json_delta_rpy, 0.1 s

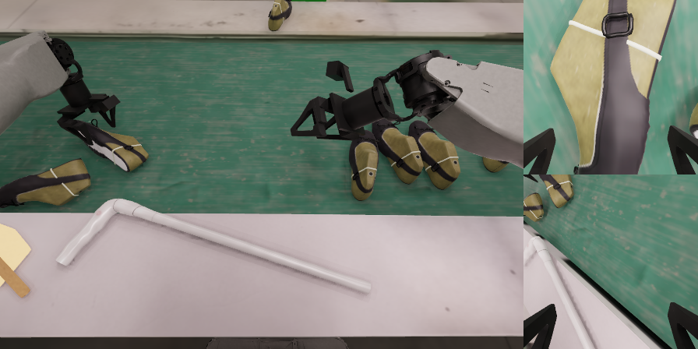R 525 -39 170, 16 70 -70, 40 -69 -60, 89. L 661 509 20, -28 -14 -95, -93 29 23, 89. Base. Head 0 57. Camera 161 62 565, 55 -1 -84, 0 -100 1

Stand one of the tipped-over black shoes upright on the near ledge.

{"left": {"position": {"x": -0.3, "y": 0.5, "z": -2.6}, "rotation": {"roll": 0.0, "pitch": 0.0, "yaw": -0.2}}}
